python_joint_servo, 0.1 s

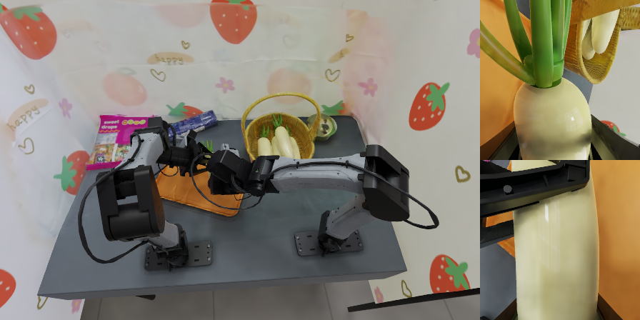R joints 67 81 53 -24 11 61, 174 98 125, 41 48 -78, 15 -87 -46, 39. L joints 4 82 51 -56 55 -9, 242 108 135, 9 -82 -57, 14 -55 82, 42. Camera -200 43 841, 53 -3 -85, -9 -100 -2
right.servo_j([1.168, 1.415, 0.925, -0.420, 0.186, 1.064])
right.gripper.move(0.039)
left.servo_j([0.074, 1.424, 0.896, -0.985, 0.968, -0.150])
left.gripper.move(0.042)

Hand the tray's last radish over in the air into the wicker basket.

right.servo_j([1.164, 1.420, 0.936, -0.411, 0.178, 1.065])
right.gripper.move(0.000)
left.servo_j([0.070, 1.425, 0.897, -0.987, 0.966, -0.147])
left.gripper.move(0.000)
